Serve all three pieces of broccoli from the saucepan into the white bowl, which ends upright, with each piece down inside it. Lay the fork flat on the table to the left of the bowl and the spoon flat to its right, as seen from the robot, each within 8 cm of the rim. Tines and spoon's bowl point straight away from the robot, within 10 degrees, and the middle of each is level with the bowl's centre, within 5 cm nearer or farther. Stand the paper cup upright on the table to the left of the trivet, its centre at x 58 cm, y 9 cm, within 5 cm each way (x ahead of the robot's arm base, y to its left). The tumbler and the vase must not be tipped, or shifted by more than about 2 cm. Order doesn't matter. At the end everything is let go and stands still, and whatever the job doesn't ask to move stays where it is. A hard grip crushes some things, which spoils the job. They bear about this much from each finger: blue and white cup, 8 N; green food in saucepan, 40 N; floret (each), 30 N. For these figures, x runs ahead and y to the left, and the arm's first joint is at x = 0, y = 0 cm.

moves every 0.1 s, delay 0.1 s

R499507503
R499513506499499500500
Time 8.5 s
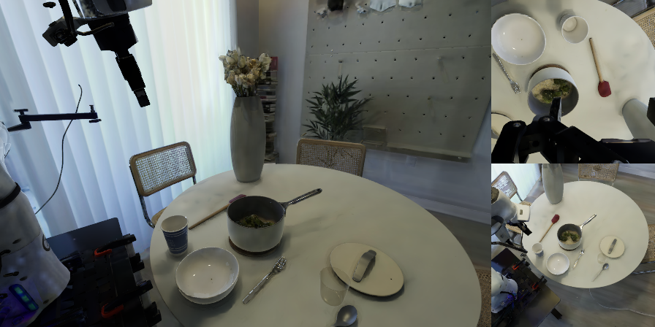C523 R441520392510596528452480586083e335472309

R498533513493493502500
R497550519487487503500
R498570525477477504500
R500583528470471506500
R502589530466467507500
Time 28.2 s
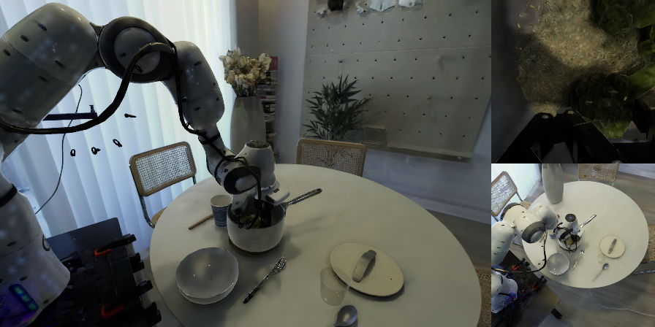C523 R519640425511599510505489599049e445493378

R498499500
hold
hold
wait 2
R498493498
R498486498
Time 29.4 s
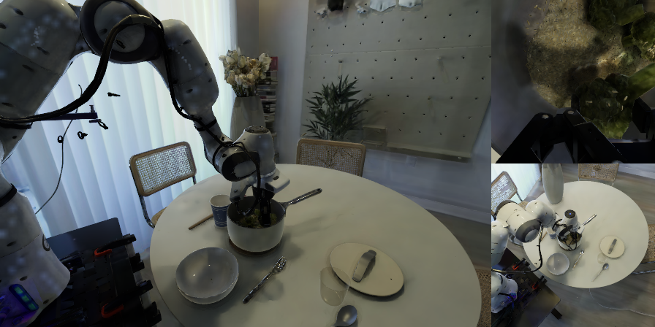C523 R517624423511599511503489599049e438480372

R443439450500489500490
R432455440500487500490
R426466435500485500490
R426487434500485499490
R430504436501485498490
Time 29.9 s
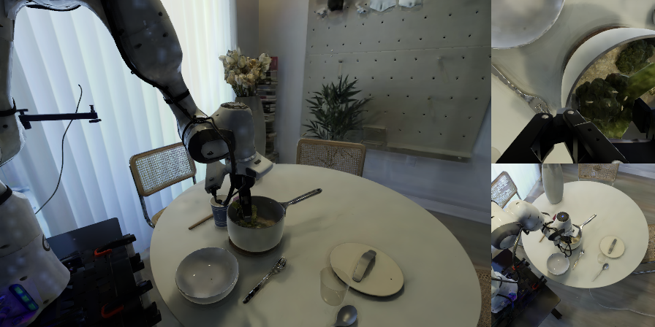C523 R491609400505599512483489598049e424462358

R439522442501486497490
R448535448501488496490
R465544463501491495490
R479550476502494496490
R495555491502497496490
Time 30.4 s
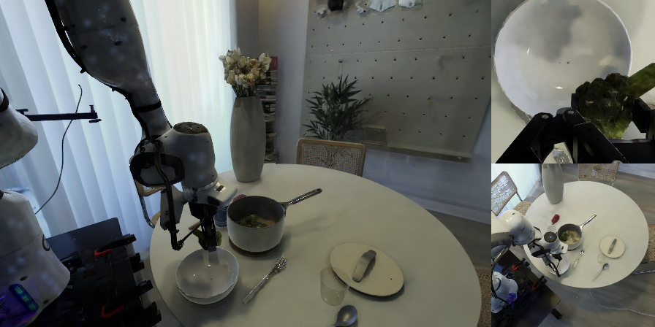C523 R472620382503599512469490595049e423460352

R505559500502499497490
R511553504502500497490
R516547506502501497490
R519535506501501496490
R520525506501501496490
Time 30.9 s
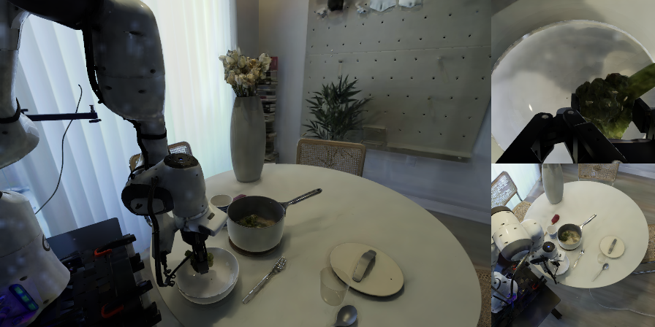C523 R468636381502599513468488594049e436470351

R519516505500501496490
R519511504500501496490
R518508504500501496490
R517507503500501496490
R516507503500501496490
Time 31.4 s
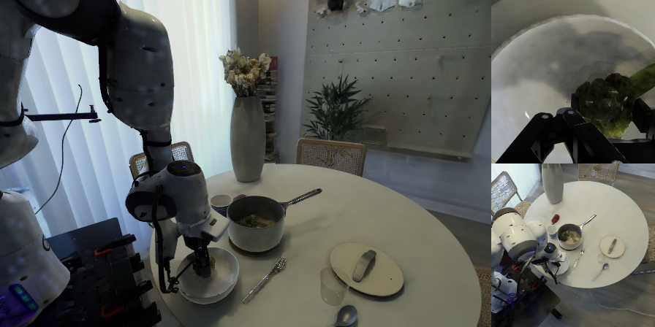C523 R469638382503599514468488594049e440474352

R516507503500501496490
R513507503500501497490
R509506502
R505504501
R502501500
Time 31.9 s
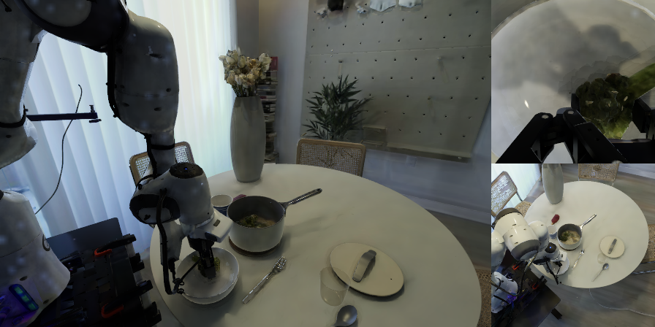C523 R473640382506599513468489594049e442476353

hold
R499498500
R499497500
R499498500
R499498500
R499498500
R499498500
R499498500
R499498500
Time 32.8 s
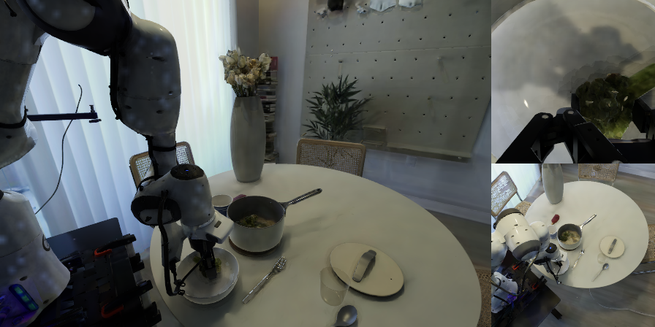C523 R473641382506599514468489594049e442477353

R499498499500500500514
R498498499500500500507
R499498499500500500507
R499498499
R498491499
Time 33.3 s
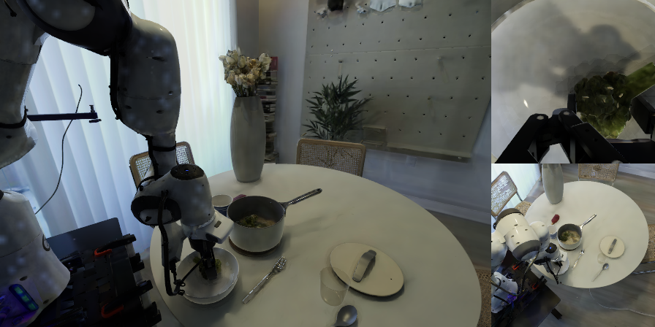C523 R473640382506599514468489594056e442476353

R498485498
R497467498
R496451497
R505440511502499504500
R515433523503499506500
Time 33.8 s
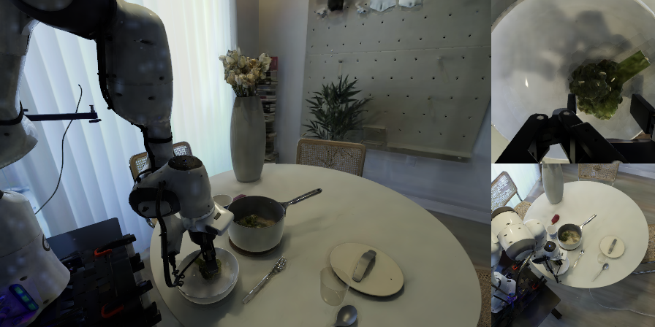C523 R475631384507599515468488594056e435469352

R527435537505499507500
R537439548506498508500
R545452558507498509500
R550464566509499511500
R550484569509499511506
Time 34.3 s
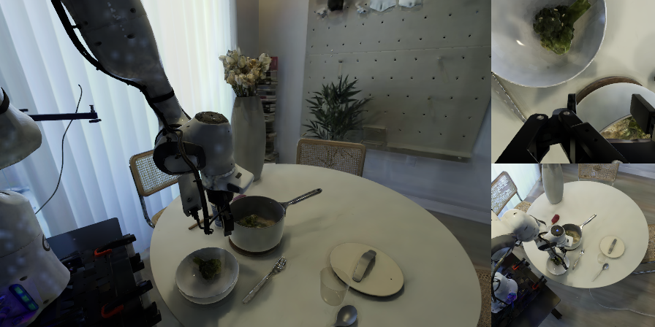C523 R487609400500598520467481592056e423460351

R548502571510499512506
R536528564509500510500
R526548554507500509500
R514560540505500508500
R508564531503500506500
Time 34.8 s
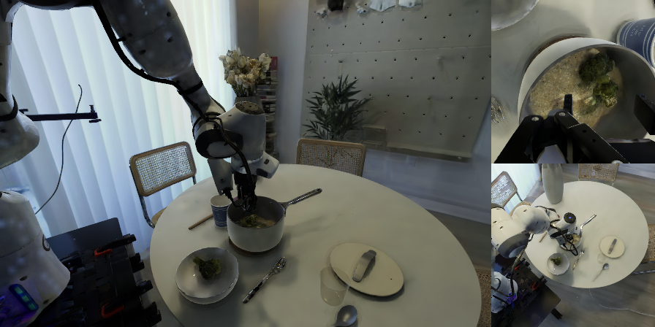C523 R498614420491596528468471590062e434469354

R507554523502500503500
R508544518
R508530514
R508521511
R508514508
